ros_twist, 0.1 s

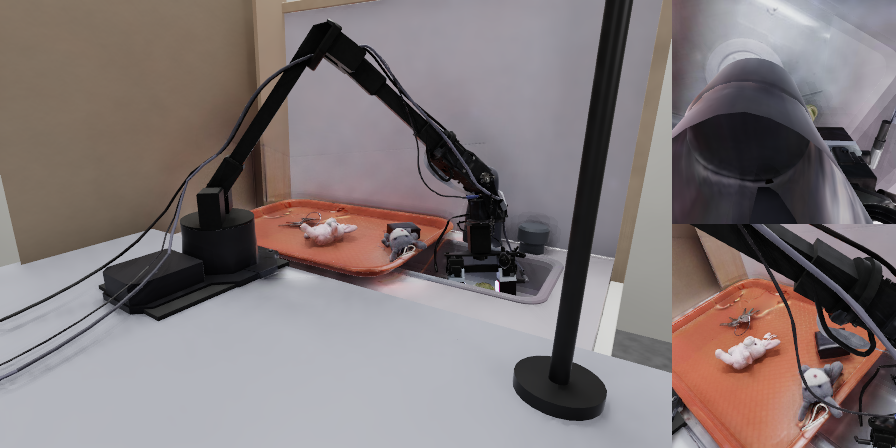R 233 -304 -29, -12 -16 -98, 46 -88 9, 40. Camera -368 -502 257, 75 59 -29, 62 -79 -1

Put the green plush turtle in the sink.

twist: {linear: {x: 0.001, y: 0.007, z: -0.002}, angular: {x: -0.03, y: -0.02, z: 0.07}}
gripper: {position: 0.053}
